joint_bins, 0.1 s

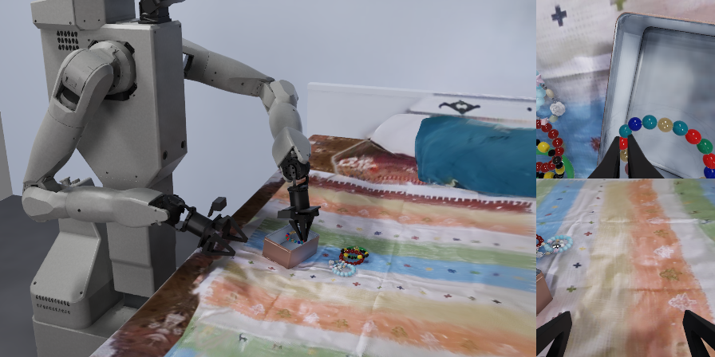R joints 30 -4 -3 125 -5 -26 1, 451 -242 129, 93 2 -36, 2 -100 -1, 89. L joints 66 30 -94 -91 9 47 44, 571 -21 72, 19 -18 -97, -97 14 -21, 6. Camera 1062 -1649 880, -33 88 -34, 94 35 0

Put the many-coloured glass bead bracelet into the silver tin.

128 128 128 128 128 128 128 253 127 128 128 129 128 127 127 0
